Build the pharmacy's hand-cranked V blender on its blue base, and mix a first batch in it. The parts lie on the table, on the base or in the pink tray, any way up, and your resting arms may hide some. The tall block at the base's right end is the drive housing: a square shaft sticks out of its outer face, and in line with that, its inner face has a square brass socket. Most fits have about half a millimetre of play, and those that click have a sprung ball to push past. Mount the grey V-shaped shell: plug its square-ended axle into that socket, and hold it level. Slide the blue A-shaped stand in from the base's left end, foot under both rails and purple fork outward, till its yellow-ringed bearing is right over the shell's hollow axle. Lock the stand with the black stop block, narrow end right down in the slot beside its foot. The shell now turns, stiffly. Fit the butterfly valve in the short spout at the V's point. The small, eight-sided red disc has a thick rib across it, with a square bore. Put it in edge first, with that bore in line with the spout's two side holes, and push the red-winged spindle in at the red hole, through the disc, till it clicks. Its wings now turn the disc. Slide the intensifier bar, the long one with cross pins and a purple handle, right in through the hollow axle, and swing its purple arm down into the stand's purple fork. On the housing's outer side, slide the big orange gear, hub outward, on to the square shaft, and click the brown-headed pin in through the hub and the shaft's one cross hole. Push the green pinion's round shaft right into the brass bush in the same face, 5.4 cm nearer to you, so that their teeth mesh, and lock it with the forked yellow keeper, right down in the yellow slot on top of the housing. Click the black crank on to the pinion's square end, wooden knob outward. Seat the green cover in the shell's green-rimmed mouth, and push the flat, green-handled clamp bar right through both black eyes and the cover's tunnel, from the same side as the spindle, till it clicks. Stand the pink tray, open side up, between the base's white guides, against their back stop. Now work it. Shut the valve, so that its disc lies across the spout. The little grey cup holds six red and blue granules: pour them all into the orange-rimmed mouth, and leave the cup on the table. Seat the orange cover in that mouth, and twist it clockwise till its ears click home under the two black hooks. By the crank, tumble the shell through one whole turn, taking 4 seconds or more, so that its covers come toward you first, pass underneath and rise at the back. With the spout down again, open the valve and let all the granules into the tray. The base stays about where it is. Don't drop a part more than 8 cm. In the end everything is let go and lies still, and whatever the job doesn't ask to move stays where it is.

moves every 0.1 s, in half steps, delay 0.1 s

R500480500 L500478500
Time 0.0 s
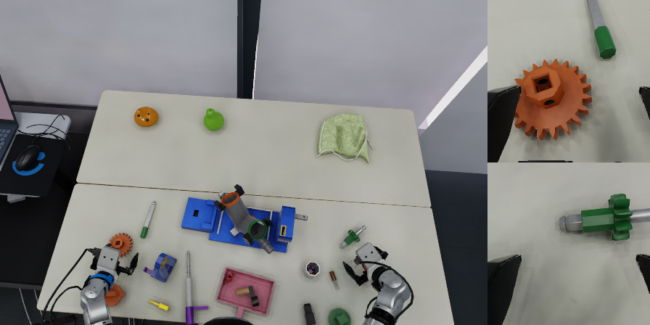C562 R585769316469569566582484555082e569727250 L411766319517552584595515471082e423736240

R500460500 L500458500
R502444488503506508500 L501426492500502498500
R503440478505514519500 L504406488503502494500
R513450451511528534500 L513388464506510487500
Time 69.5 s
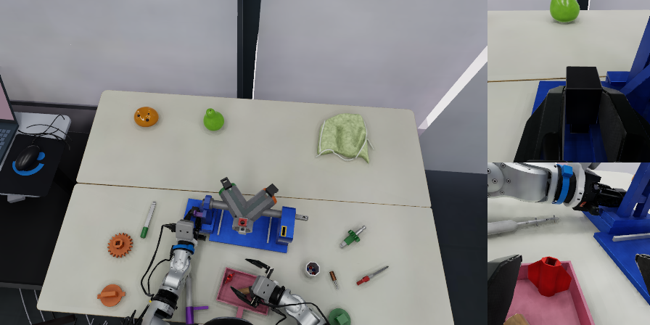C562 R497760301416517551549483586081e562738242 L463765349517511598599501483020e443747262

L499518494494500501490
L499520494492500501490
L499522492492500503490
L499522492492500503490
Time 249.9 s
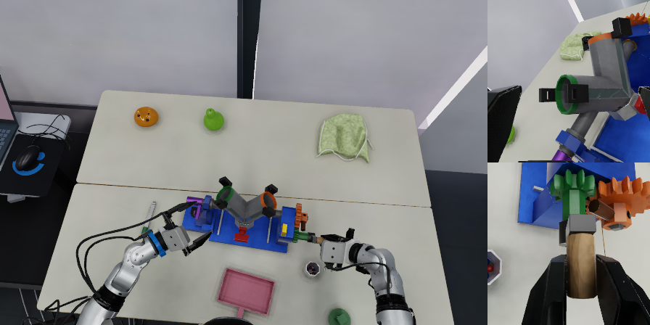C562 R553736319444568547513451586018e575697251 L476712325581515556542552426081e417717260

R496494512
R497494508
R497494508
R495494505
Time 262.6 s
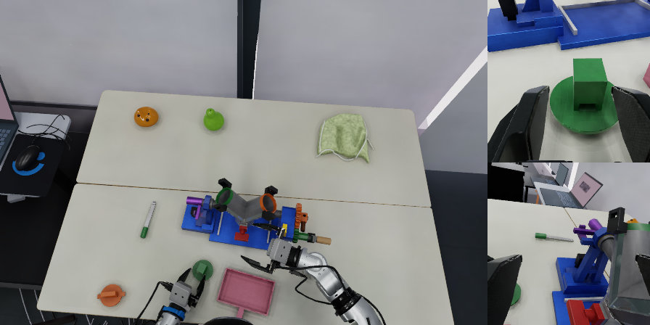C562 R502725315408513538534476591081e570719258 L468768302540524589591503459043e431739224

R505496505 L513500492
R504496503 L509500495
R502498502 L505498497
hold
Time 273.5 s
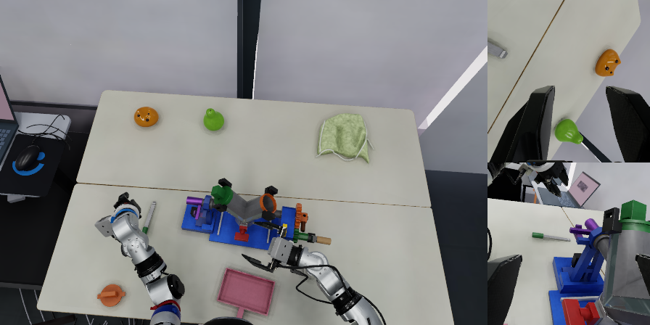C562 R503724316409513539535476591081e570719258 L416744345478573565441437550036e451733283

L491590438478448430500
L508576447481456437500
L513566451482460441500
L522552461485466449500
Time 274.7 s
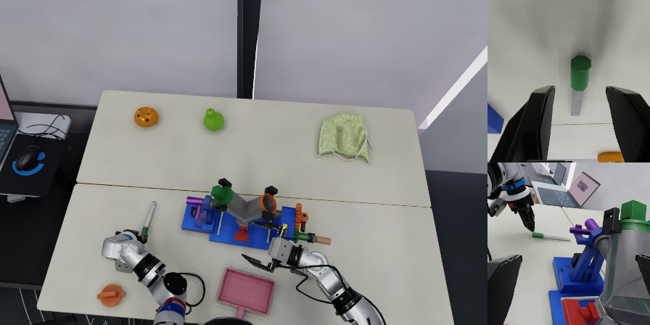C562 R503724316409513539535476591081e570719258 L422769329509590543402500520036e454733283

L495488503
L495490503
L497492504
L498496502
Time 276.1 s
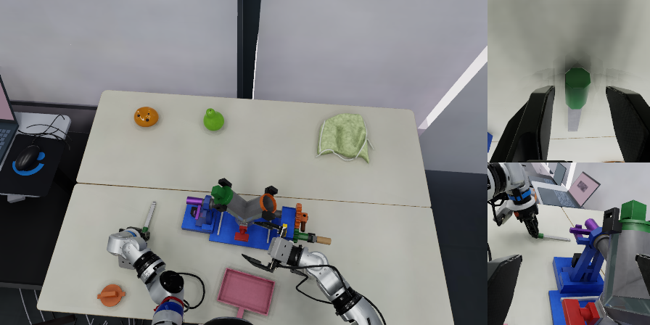C562 R503724316409513539535476591081e570719258 L422776333507591542402498520036e452731284

L503506507503498496465
L503502505503498496478
L505502505503500496486
L506502503503500496486
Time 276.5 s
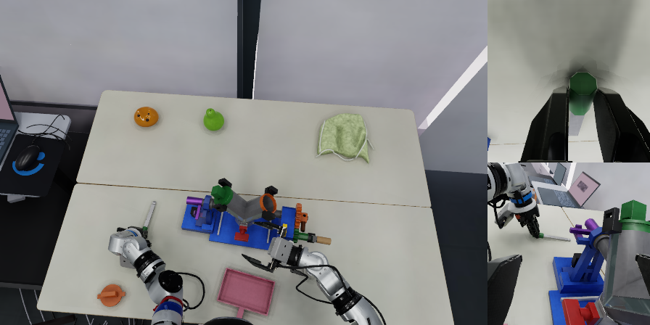C562 R503724316409513539535476591081e570719258 L422776333507590542402499520015e452731284

L504500503503500496486
hold
hold
hold
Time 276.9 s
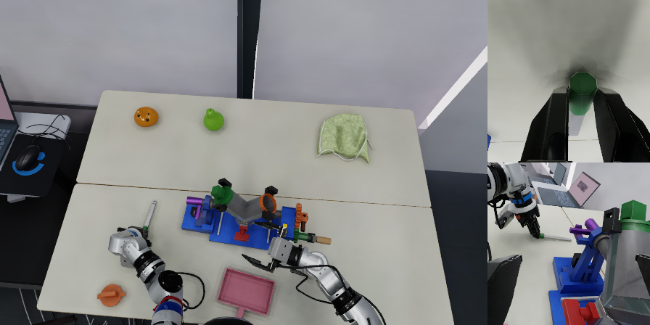C562 R503724316409513539535476591081e570719258 L422776334508590543402500520015e452731284

hold
L498480500
L494458497500498502490
L460446496499492520490
L426448493499486536490
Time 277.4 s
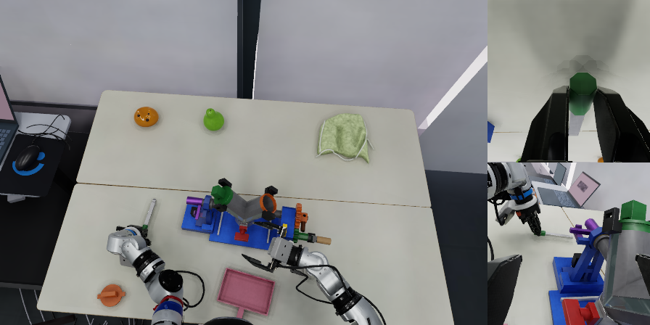C562 R503724316409513539535476591081e570719258 L420771334506589544402498518015e451730285

L396442489500482553490
L377432484501478563490
L370414479502476569490
L369404473500474571490
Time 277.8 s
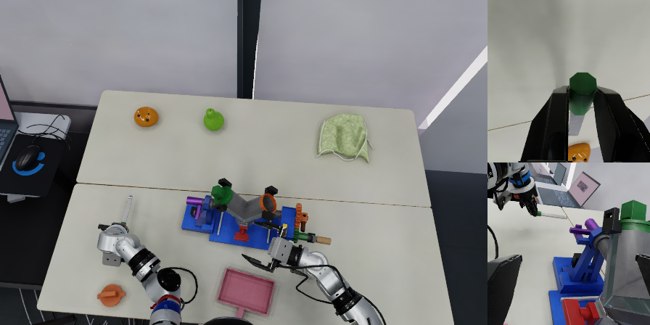C562 R503724316409513539535476591081e570719258 L402761332474586544406467507015e449728285

L379392468502474571490
L386384465502474573490
L400372463502476573490
L405366458500474573490
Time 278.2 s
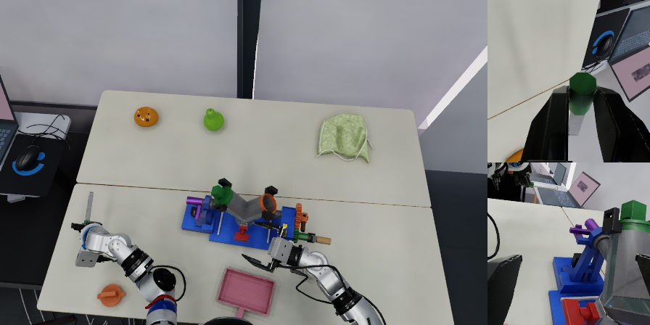C562 R503724316409513539535476591081e570719258 L383742328437566540426433493015e446727285

L422360454500474571490
L432356452500474571490
L451348450502476571490
L459342446502474571490
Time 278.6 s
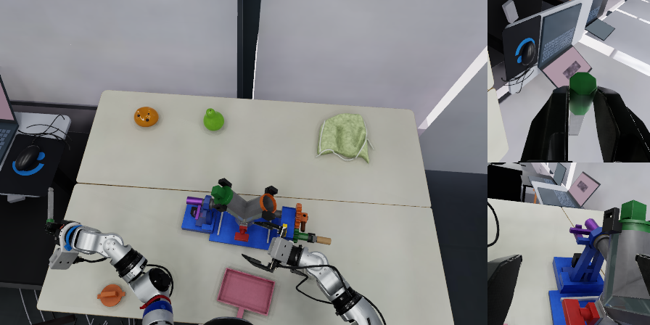C562 R503724316409513539535476591081e570719258 L370720321411535530459410484015e443725285

L477340446502476571490
L488340444500474573490
L508340447500476573490
L520342444500474573490
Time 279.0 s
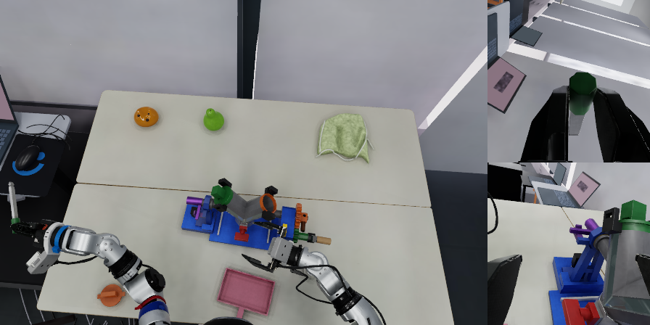C562 R503724316409513539535476591081e570719258 L367693313402497518499402479015e440723284

L538346447500476573490
L548350446500474573490
L566356449502476573490e492492499
L578362451502476573490
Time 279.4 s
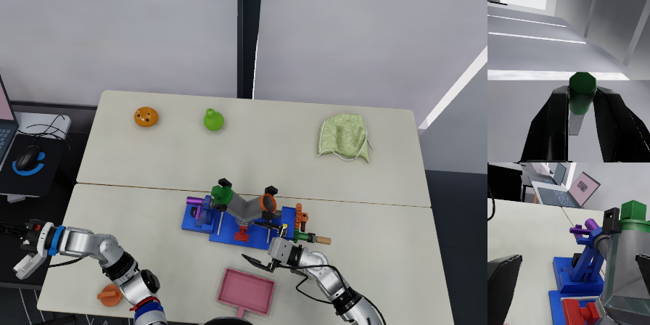C562 R503724316409513539535476591081e570719258 L373668304410457505541411480015e437721283

L593370455500476573490
L603378458500476573490
L617390462500476573490
L624402465500476573490
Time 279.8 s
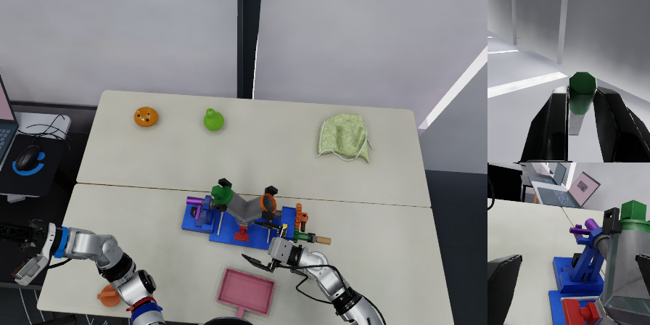C562 R503724316409513539535476591081e570719258 L392644296440420494580441487015e435719282

L636418469499476575490
L641430474499474575490
L648448481499476575490
L652460486499476575490
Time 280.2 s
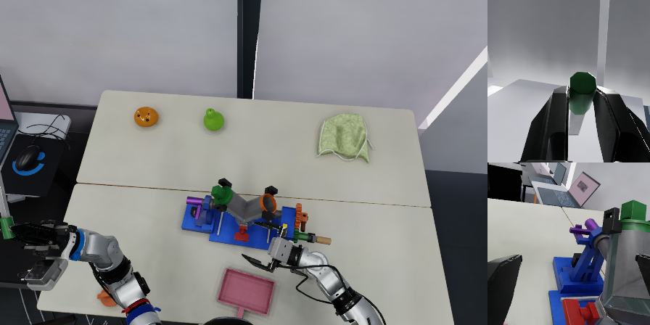C562 R503724316409513539535476591081e570719258 L413633293476404489597476497015e432718281

L655478490497476574490
L656492496497476574490
L655514502497476574490
L652526508497478574490
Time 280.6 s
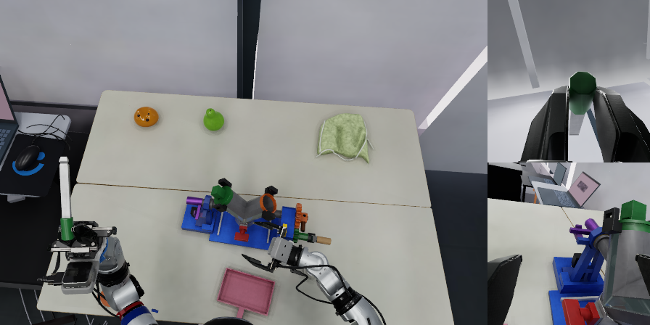C562 R503724316409513539535476591081e570719258 L441630292523403491597522509015e429715279

L644546511497478574490
L637560516497478574490
L626578520497478576490
L618590523497478576490
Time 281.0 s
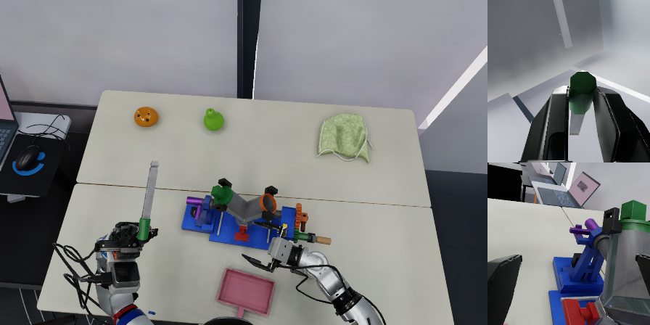C562 R503724316409513539535476591081e570719258 L468640294566425497574564518015e427713277

L603604527495478576490e491496491
L591614529495478576490e493496491
L572624533495478574490
L560632535495476576490
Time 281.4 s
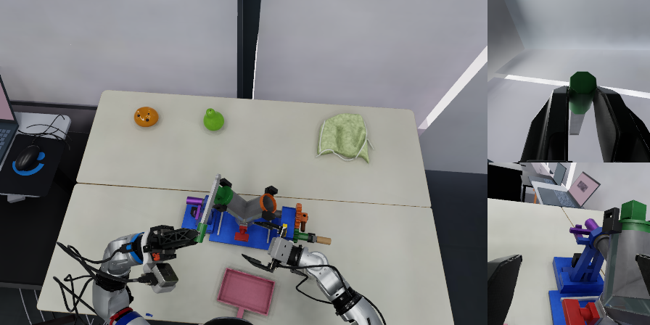C562 R503724316409513539535476591081e570719258 L486660298593465508533592521015e425711275

L540638532495478576490
L526642528495480576490
L506642525493480574490
L493640523493480574490
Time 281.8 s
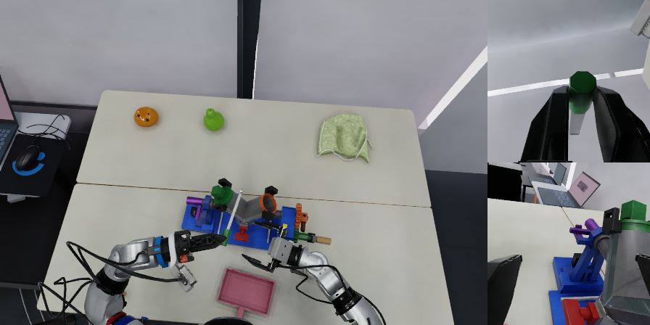C562 R503724316409513539535476591081e570719258 L493686302597513519483597518015e422709272

L475626519496482568490
L467614517495484562490
L460596514496486554490
L458582510497488550490
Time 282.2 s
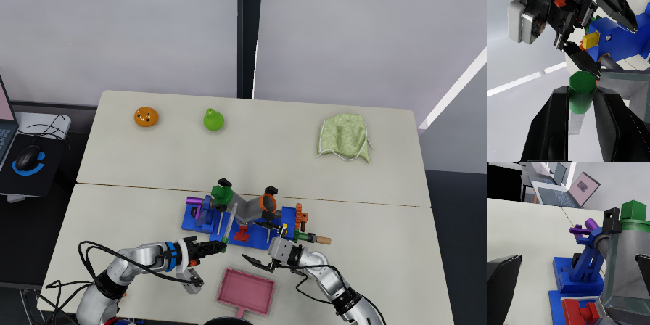C562 R503724316409513539535476591081e570719258 L488709304582552525445583510015e420707269

L458564508500490542490
L461552506501490535490
L467536507502492527490
L473526508501492520490
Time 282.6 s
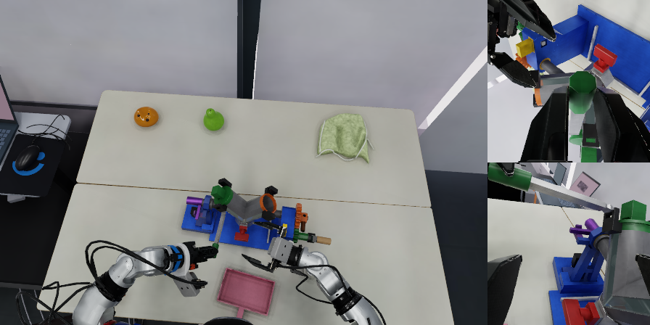C562 R503724316409513539535476591081e570719258 L482721304565571526426567505015e420706268

L483508508503496510490
L491496509506496503490
L497486510506498499490
L497486510507498497490
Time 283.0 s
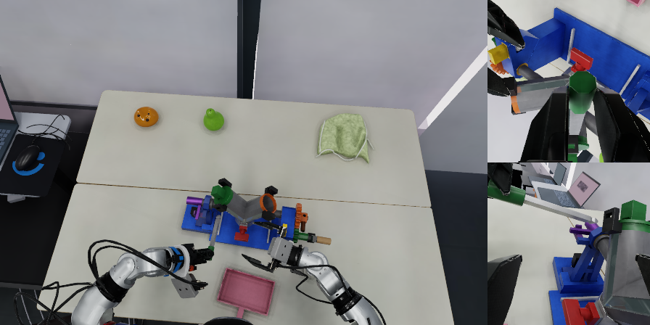C562 R503724316409513539535476591081e570719258 L480724304561575526422562503015e419705267

L497486510507496497490
L497486510507496495490
L499484508507498495490
L499490506
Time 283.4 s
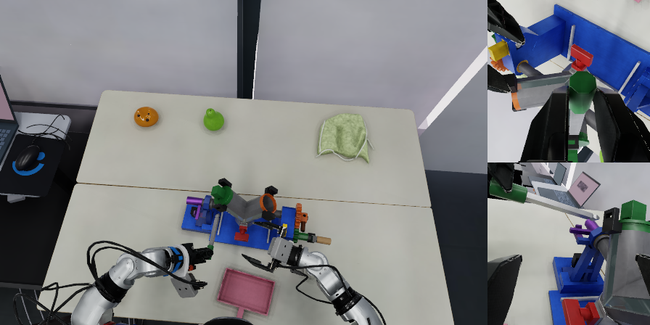C562 R503724316409513539535476591081e570719258 L480723305561574528422563504015e419705267

L499494504
hold
hold
hold
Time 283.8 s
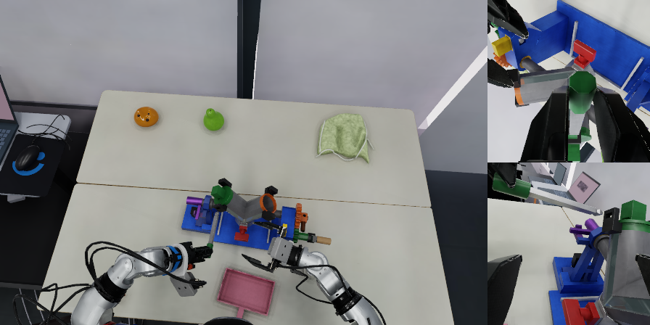C562 R503724316409513539535476591081e570719258 L480722305562573529423564504015e419706267

L500498502
L499498504498502502490
L499498506
L499504506
L499506506
L501504508
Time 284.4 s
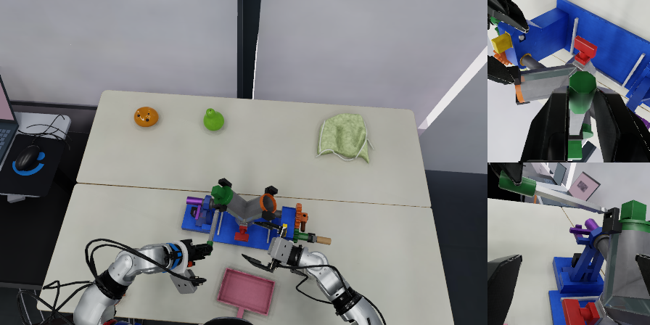C562 R503724316409513539535476591081e570719258 L480722307562574528423563505015e420706269

L503504510
L500506512
L500506512
L500504512
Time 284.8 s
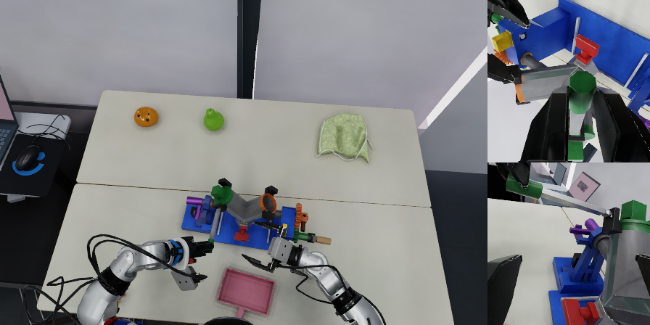C562 R503724316409513539535476591081e570719258 L480722309562573528423563505015e421707271

L500504512
L500504514500498500490
L500504514
L500504512
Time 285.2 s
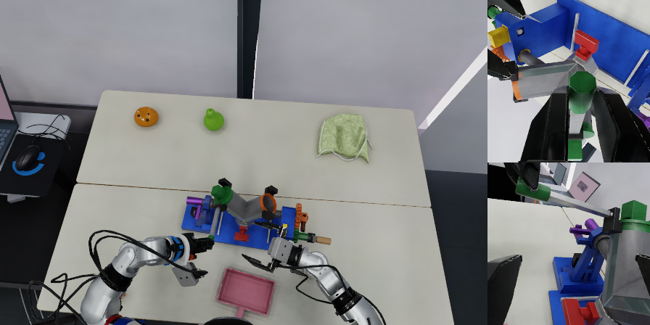C562 R503724316409513539535476591081e570719258 L480723311562573528423564504015e423708273

L502502514
L502502516
L502504514
L500504514
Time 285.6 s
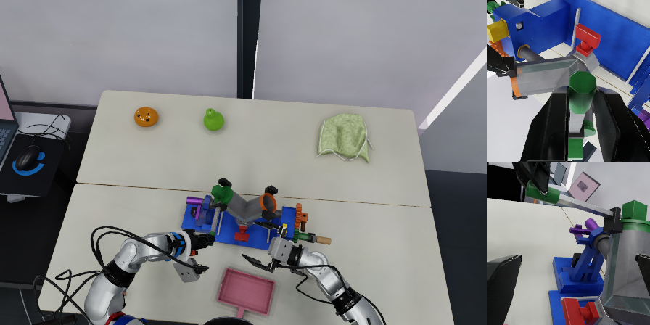C562 R503724316409513539535476591081e570719258 L481723314562573528423564504015e424708274

L500504514
L502502514
L502504514
L502504516
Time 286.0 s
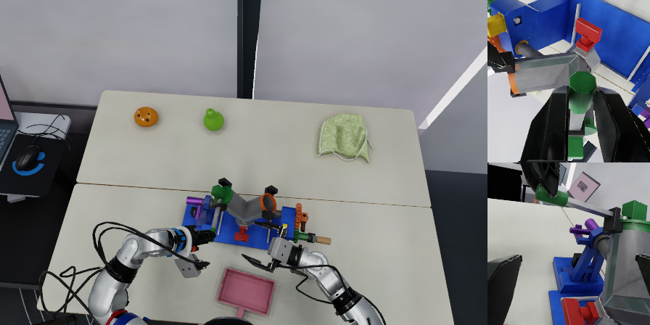C562 R503724316409513539535476591081e570719258 L481723316562573528423564504015e425709276

L500502514
L500502514
L500502514
L502502514
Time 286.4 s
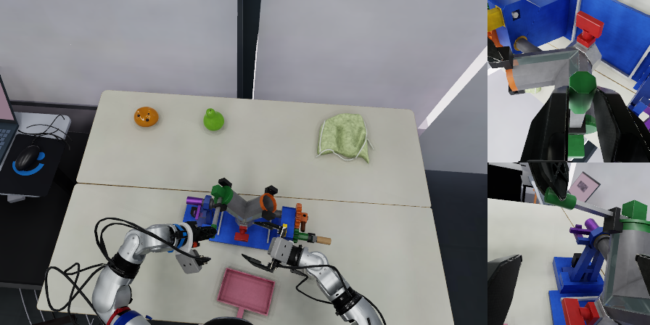C562 R503724316409513539535476591081e570719258 L482724319562573528423564504015e427709278

L502502514
L502504516
L502502514
L500502514e505490507
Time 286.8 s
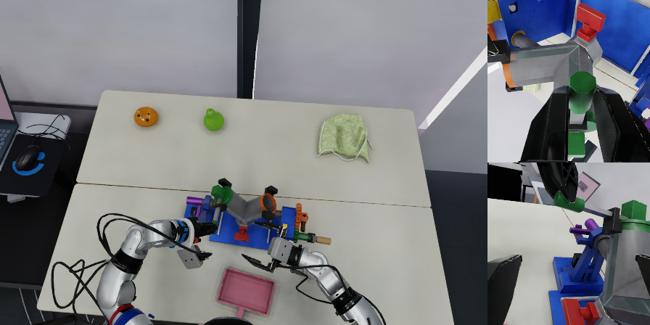C562 R503724316409513539535476591081e570719258 L482724321562573528423564504015e429709279

L500502514e507488507
L502502514
L502502514
L502502516
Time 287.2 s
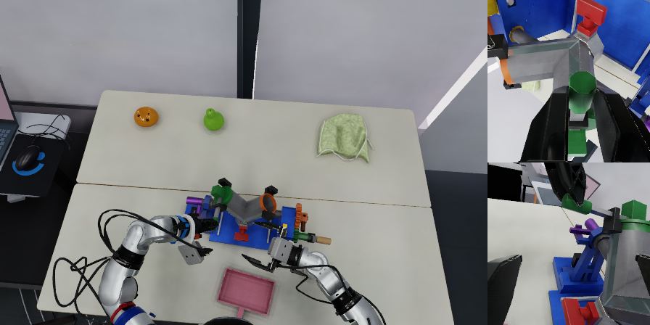C562 R503724316409513539535476591081e570719258 L482725324562574528423563504015e430708281

L502502514
L502502514
L502502514
L502502514
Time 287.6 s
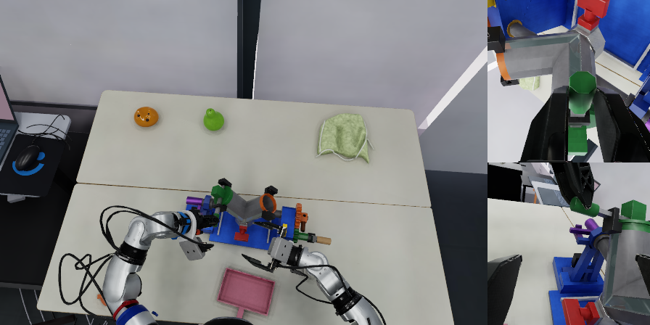C562 R503724316409513539535476591081e570719258 L483725327562573528423564504015e432708283

L500502514
L500502516
L500502514502502502490
L502500514
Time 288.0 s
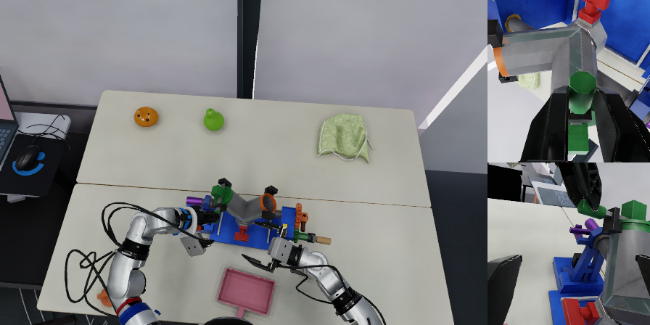C562 R503724316409513539535476591081e570719258 L483725329562573528423564504015e434708284

L502500512
L502500512
L501500510
L499500508
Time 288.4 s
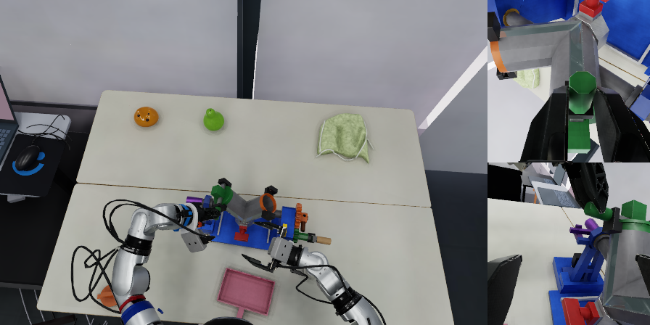C562 R503724316409513539535476591081e570719258 L483726331562573527423564504016e436708286

L497500506
L500500500500500500490
hold
hold
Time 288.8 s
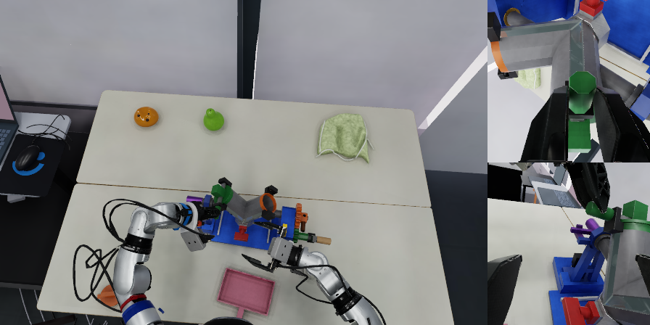C562 R503724316409513539535476591081e570719258 L483725331563573527424564505015e437707286

hold
L500500502500500500516
L500500502500500500516
L487484492500500500513
L479466481
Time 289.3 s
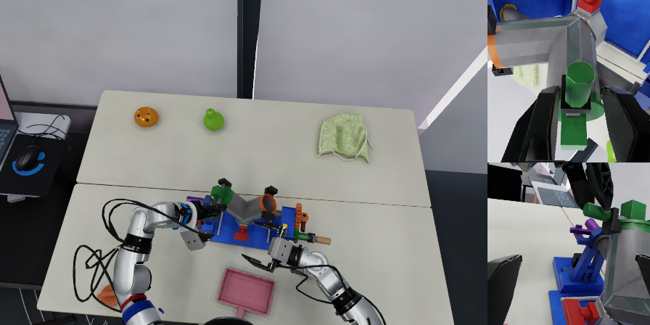C562 R503724316409513539535476591081e570719258 L482726332562574528423563503030e436707285

L484468459497502495500
L498480445491500493500
L516508430476494486500
L531524426465490479500
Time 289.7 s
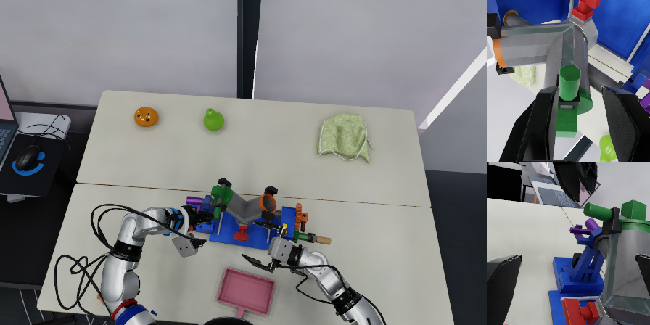C562 R503724316409513539535476591081e570719258 L479724324562574526424565498030e430707280

L540544421451480473500
L544554419444474470500
L543570415433466472494
L539584413425462475494
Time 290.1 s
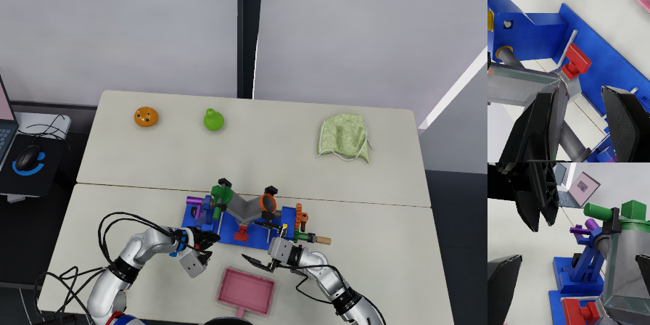C562 R503724316409513539535476591081e570719258 L485735310570570512437569464028e423712273

L531592410421460485500
L523592408423460491500
L515586413430464498500
L508582416435468503500
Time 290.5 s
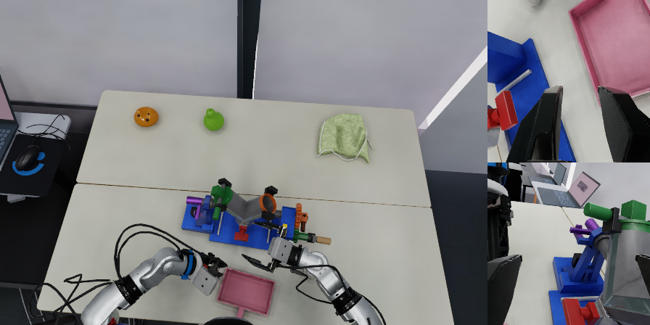C562 R503724316409513539535476591081e570719258 L489753293573568497457542420025e420716266

L503570426442474508500
L500564427446478508500
L498554441452482509500
L499550449458484510500
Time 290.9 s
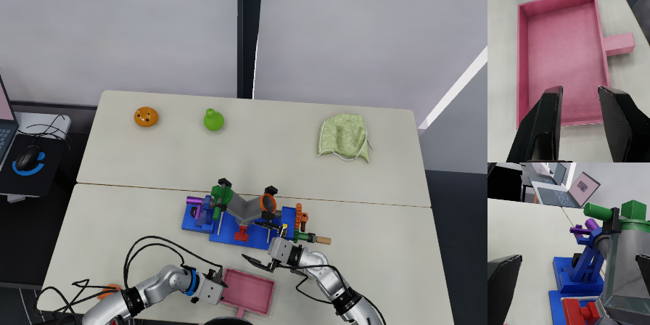C562 R503724316409513539535476591081e570719258 L488763284571569487467517407025e420719264

L500538472468490510500
L499534490475492506500
L498520498483496504500
L499510496492498501500
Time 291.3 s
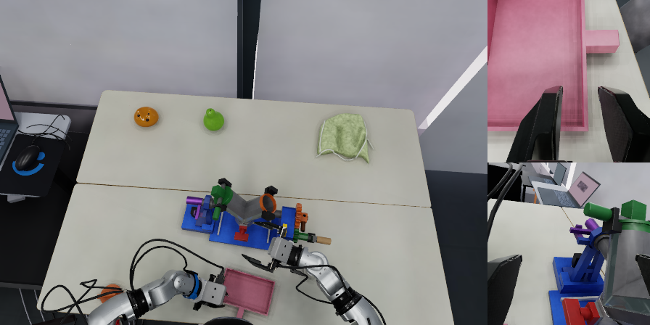C562 R503724316409513539535476591081e570719258 L488768282569570482472502404025e421722265

L499502492
L503500492
L501500490
L501500490
L503498492
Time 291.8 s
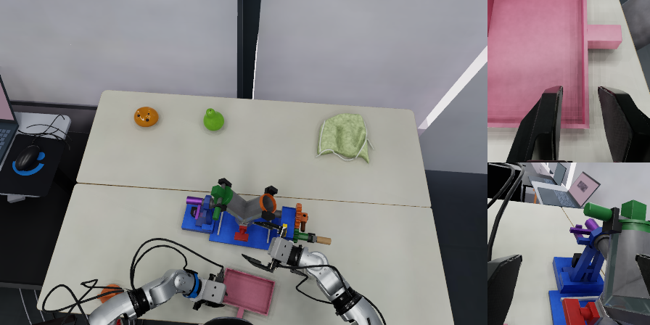C562 R503724316409513539535476591081e570719258 L488769281569570481472501404025e421722265

L501498496
hold
hold
hold
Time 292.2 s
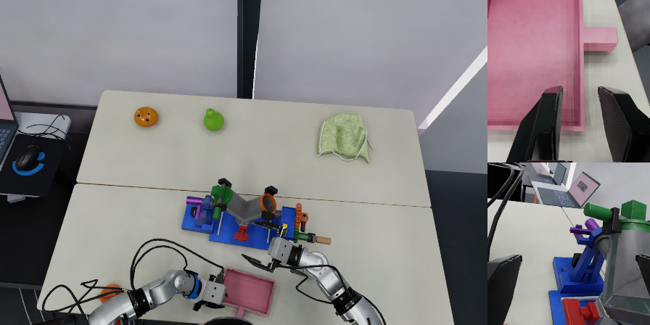C562 R503724316409513539535476591081e570719258 L488768281569570481472501404025e422723265

hold
L515514494
L528526488
L532534488
L525536494
L518530499
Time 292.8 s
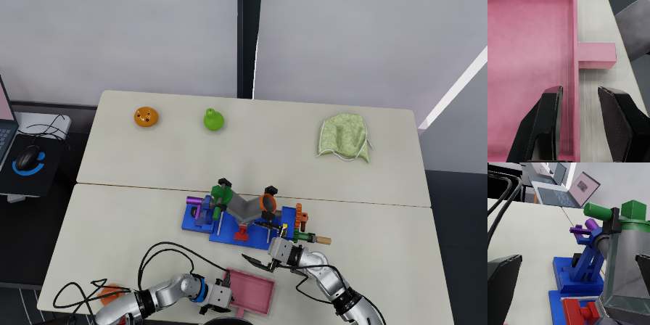C562 R503724316409513539535476591081e570719258 L494772278570568479471500404025e424727266

L514524500
L506516503501500504476
L501508504502500502476
L499504504502500502489
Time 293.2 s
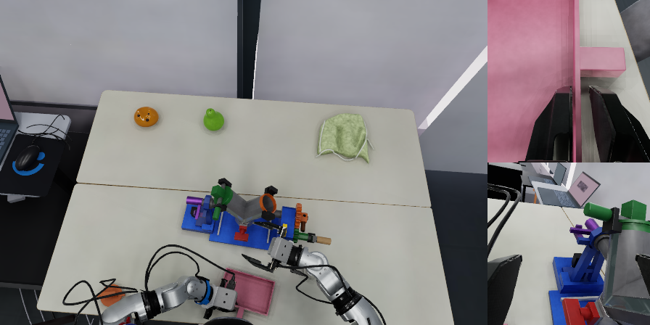C562 R503724316409513539535476591081e570719258 L496775278569569479472499404003e426729267

L499504504
L499504504
L499504504
L500504502
L498504502
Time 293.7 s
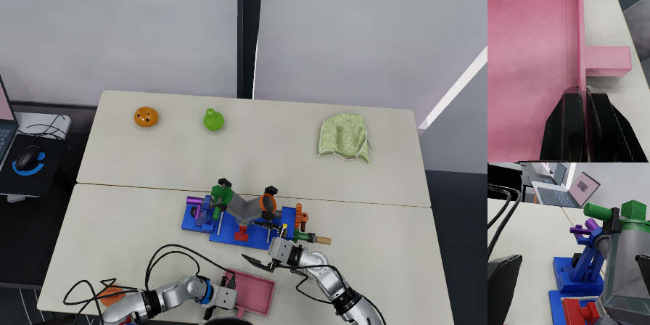C562 R503724316409513539535476591081e570719258 L496775278569569479472500404003e426729267

hold
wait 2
L498482500
L498462498
L496450499498496498499
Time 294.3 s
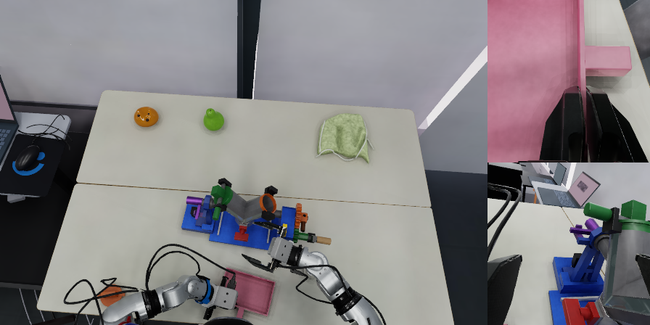C562 R503724316409513539535476591081e570719258 L495774279567571480472500404003e426728267

L498444502499494494499
L499454546501492490499
L501466589501490490499
L504478614501490490499
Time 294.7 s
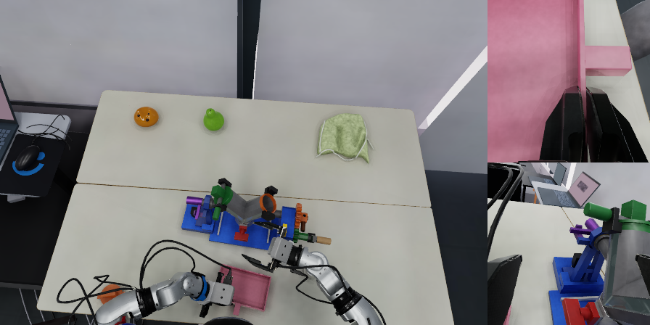C562 R503724316409513539535476591081e570719258 L493768285569571484477500403003e425725269

L504484614501490492499
L503490604501492492499
L502492599503494494499
L501494589503496494499
